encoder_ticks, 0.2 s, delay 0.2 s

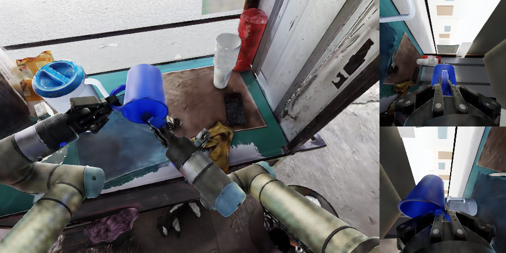R joints 110 -82 131 -232 -67 -90, 448 105 1115, 74 67 4, 5 0 -100, 8. L joints 83 -95 129 -211 -137 94, 466 184 1168, 59 -81 -5, 1 -5 100, 19. Camera 150 -1 1607, 48 -2 -88, -3 -100 0
3295,1119,3534,-592,1286,1020,8,2996,971,3515,-350,489,3121,19

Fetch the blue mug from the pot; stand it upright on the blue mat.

3323,1030,3526,-285,1278,1082,0,3040,958,3521,-159,449,3051,0
